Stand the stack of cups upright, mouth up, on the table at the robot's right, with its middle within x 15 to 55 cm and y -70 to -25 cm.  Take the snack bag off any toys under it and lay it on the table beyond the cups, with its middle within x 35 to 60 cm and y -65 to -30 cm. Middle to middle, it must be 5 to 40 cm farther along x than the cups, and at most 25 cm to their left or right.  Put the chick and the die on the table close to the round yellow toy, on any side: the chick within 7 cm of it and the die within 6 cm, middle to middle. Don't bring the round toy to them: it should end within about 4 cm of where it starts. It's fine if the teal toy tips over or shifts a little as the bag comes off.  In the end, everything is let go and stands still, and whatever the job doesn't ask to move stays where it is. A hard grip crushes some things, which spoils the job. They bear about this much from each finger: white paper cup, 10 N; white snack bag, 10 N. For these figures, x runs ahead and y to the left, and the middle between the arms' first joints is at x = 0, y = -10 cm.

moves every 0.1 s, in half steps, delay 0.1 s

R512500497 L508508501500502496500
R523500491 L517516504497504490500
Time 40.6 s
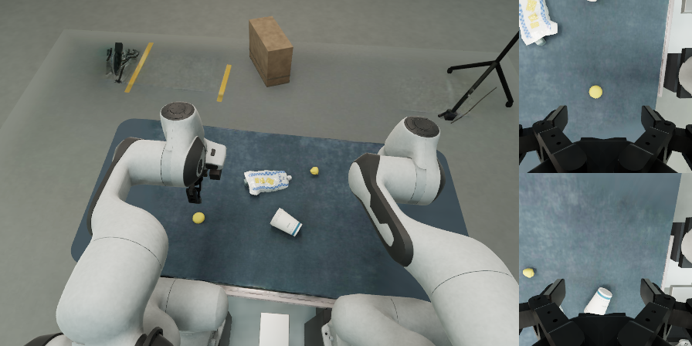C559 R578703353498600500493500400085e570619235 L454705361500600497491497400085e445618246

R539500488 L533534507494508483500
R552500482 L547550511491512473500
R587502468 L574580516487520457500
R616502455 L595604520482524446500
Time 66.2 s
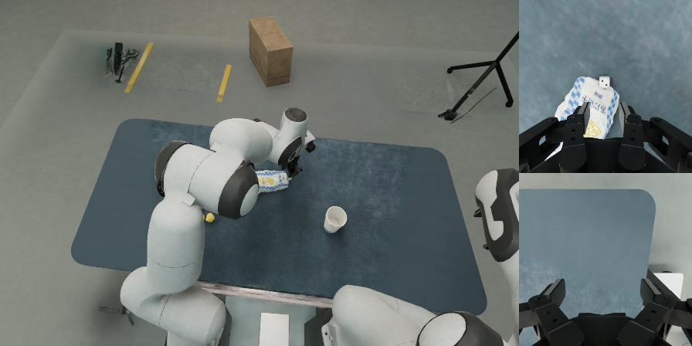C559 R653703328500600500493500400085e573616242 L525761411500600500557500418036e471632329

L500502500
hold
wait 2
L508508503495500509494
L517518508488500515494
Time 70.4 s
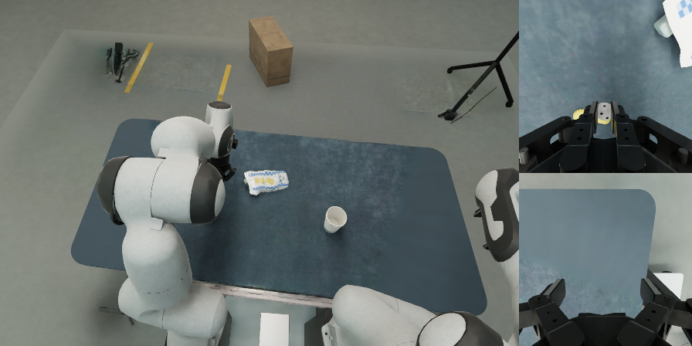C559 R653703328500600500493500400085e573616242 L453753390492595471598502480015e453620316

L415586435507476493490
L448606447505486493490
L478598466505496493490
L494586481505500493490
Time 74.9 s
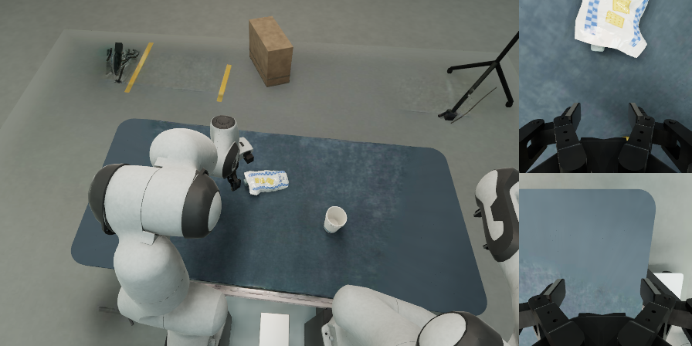C559 R653703328500600500493500400085e573616242 L473755396499600497546498411056e454617311

L534522535506536497500
L523520530504526498500
L515518525502516500500
L510516519500508500500
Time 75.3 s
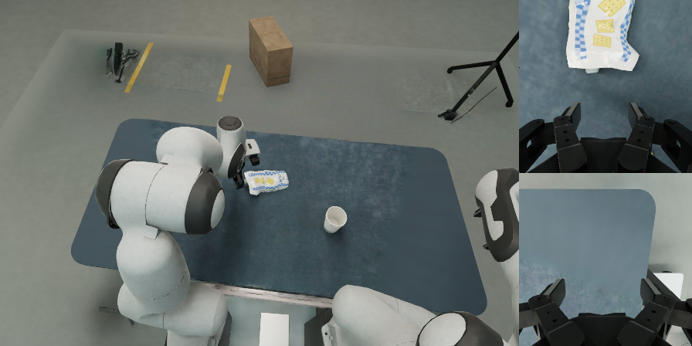C559 R653703328500600500493500400085e573616242 L476756399500600500532500405056e455618312

L508514517
L508514515
L508514515
L508516515
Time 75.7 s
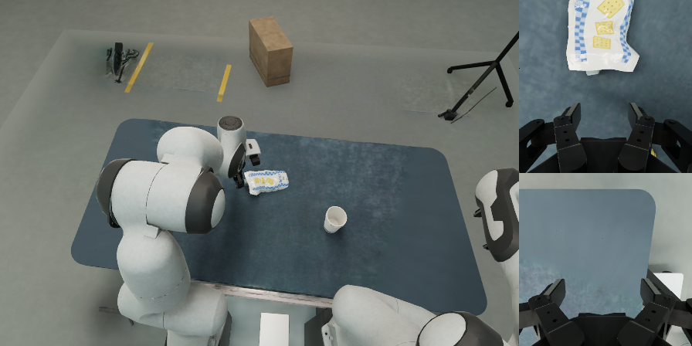C559 R653703328500600500493500400085e573616242 L477756399500600500531500405056e455618313

L507514513
L505512510
L503506506
hold
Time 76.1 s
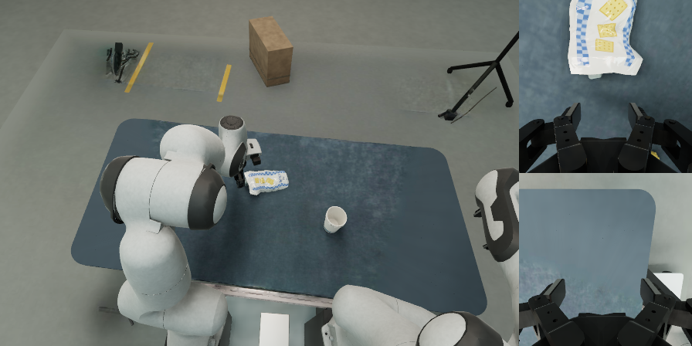C559 R653703328500600500493500400085e573616242 L477759401500600499531499405056e456619315

hold
L500496498
L498496498
L498496498
L498496498
L498496498
L498496498
L498496498
L498496498
L500520498
L502542500
L504570500
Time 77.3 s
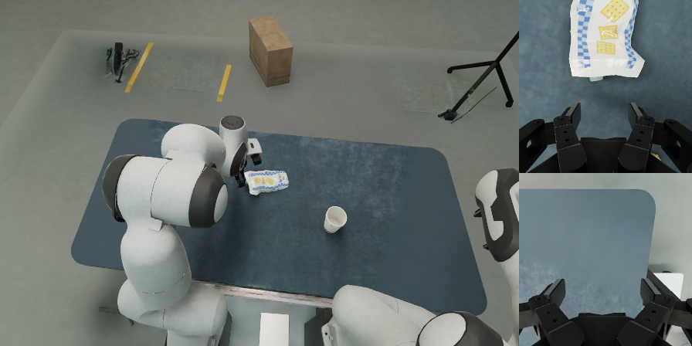C559 R653703328500600500493500400085e573616242 L478759402500600500530500405056e456620317

L506592499
L504600500
L504596502
L511580507
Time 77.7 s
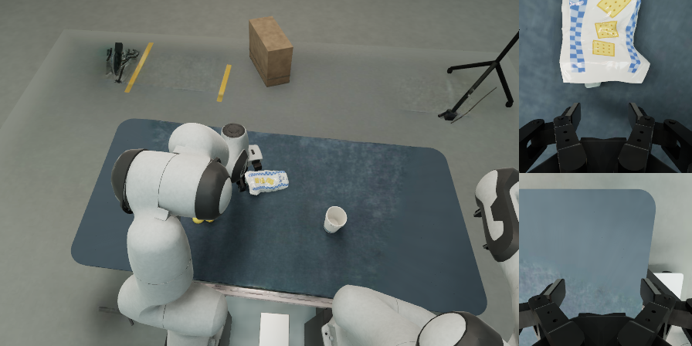C559 R653703328500600500493500400085e573616242 L478770400500600500530500405056e458624323

L520564514
L532542521
L541526524500498502500
L550518531500504502500
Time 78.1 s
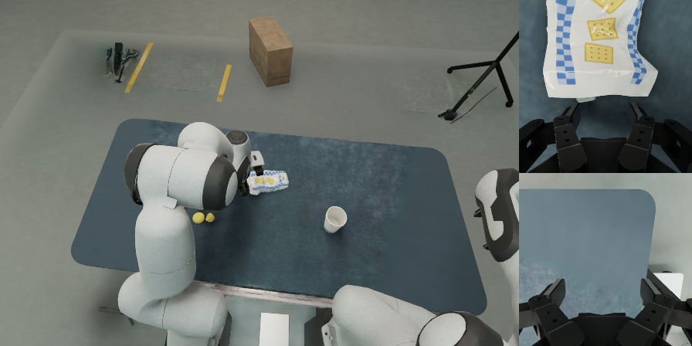C559 R653703328500600500493500400085e573616242 L482776401501600500529500404056e460628328

L554514534500508502500
L559514540498512502500
L563516542496516502500
L571518547494524503500
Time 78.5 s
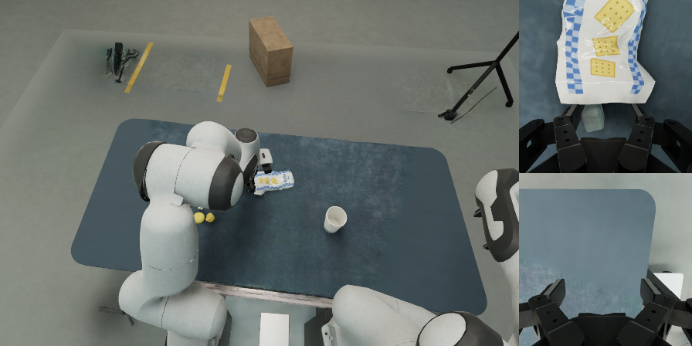C559 R653703328500600500493500400085e573616242 L490776406500600502522502402056e463630330

L580518550494530501500
L586518549494534501500
L588520549494538501500
L591520539494532503500
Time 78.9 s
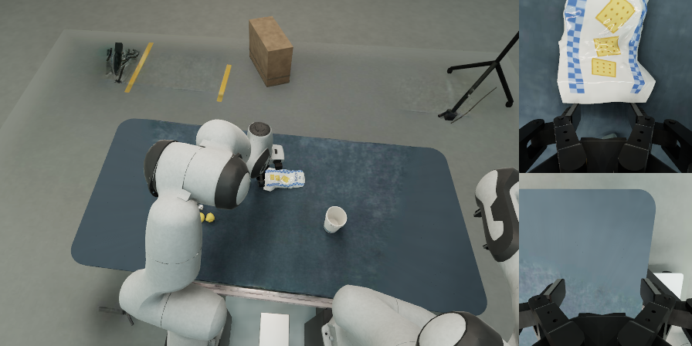C559 R653703328500600500493500400085e573616242 L502775413501600503506503400056e467634334

L594522530494528503500
L600522517494518503500
L608520509494512503500
L613520502494506503500
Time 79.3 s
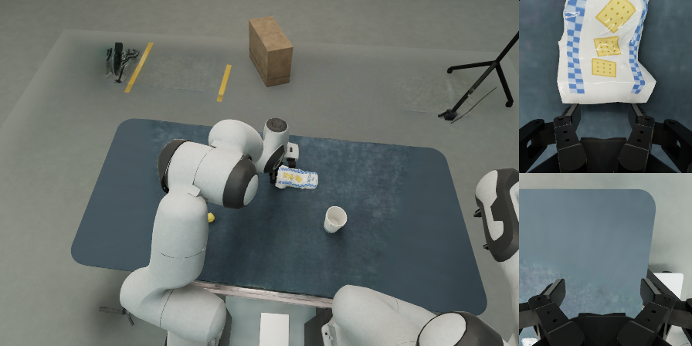C559 R653703328500600500493500400085e573616242 L516776416501600503494503400056e472639336

L615518500494500503500
L617518499494498503500
L617518499494496503500
L617518499494494503500
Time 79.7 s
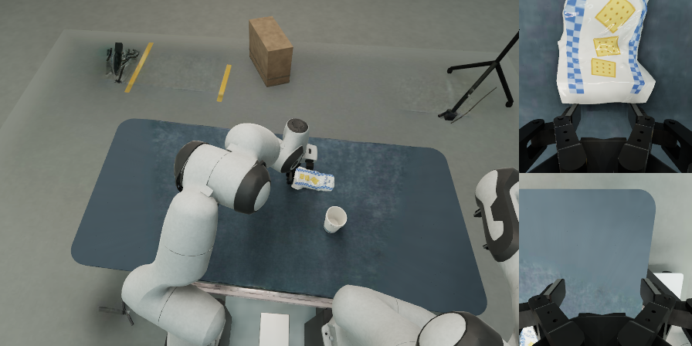C559 R653703328500600500493500400085e573616242 L534776415501600502491502400056e479643337

L617518499494494503500
L601520501494494503500
L585520503496494502500
L553520506496494502500
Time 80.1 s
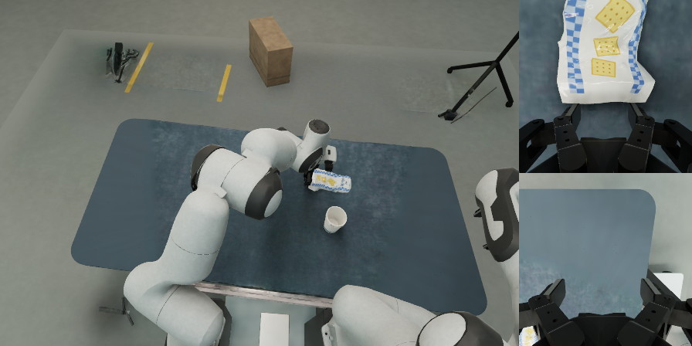C559 R653703328500600500493500400085e573616242 L550776413502600502490502400056e485648337

L525520507496494504500
L507518507494494505500
L499516506494494505500
L499514506496494504500
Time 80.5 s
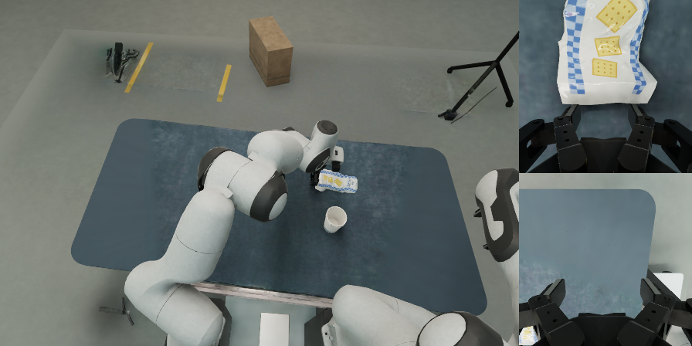C559 R653703328500600500493500400085e573616242 L554777414501600502490502400056e488651337

L498514504496494502500
L498512504496494502500
L498510502
L500504500
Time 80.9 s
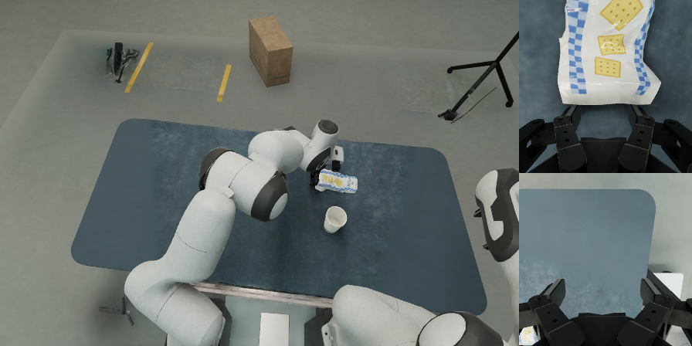C559 R653703328500600500493500400085e573616242 L553778414499600500493500400056e488652338

hold
L502498498
L502496498
hold
